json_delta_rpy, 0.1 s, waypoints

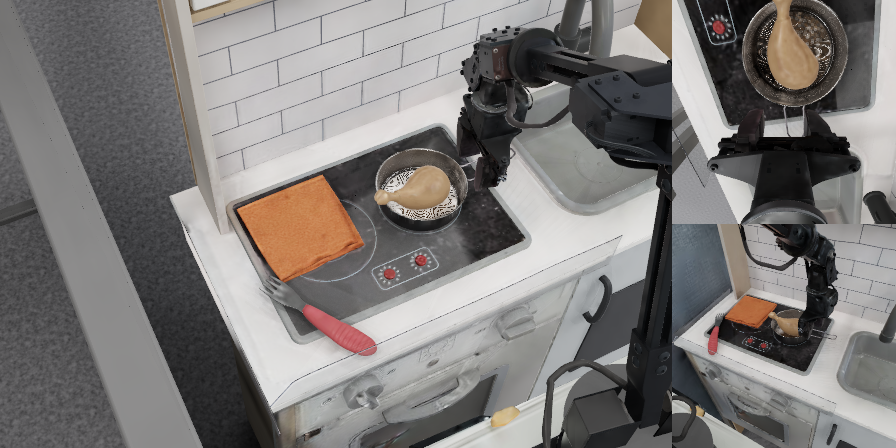R 318 -47 60, -1 0 -100, 99 -13 -1, 42. Camera -158 331 766, 53 -24 -81, -41 -91 0

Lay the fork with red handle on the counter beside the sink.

{"arm": {"position": {"x": -22.8, "y": 52.3, "z": 3.0}, "rotation": {"roll": -0.2, "pitch": -0.2, "yaw": -7.8}, "grip": 0.76}}
